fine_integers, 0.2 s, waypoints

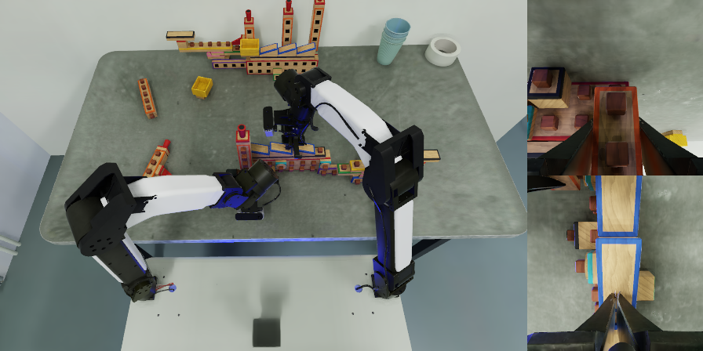R 354 -69 110, -1 17 -98, 100 1 0, 0. L 297 46 64, 70 1 -71, -1 100 0, 31. Camera -125 -9 823, 48 1 -88, -1 -100 -1
35377,-6923,10999,-21145,-21411,-1789,0,29693,4576,6396,-128,23605,62,3150

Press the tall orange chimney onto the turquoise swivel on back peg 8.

34574,-7913,8621,-21220,-21495,-542,0,31094,4768,7196,-548,23135,98,0
